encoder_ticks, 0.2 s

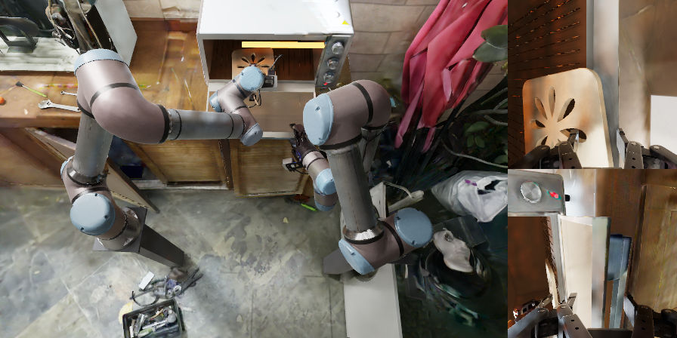R joints 117 -39 145 -261 -94 -79, 399 -140 45, 84 36 -40, -43 -1 -90, 64. L joints 32 -56 98 -151 -60 -143, 601 23 86, 58 2 -81, -81 -2 -58, 53. Camera -221 -18 1122, 39 2 -92, 4 -100 0
3381,1600,3694,-924,982,1154,64,2416,1406,3158,325,1364,419,53

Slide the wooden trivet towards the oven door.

3381,1600,3694,-924,982,1154,63,2416,1401,3156,329,1363,418,52
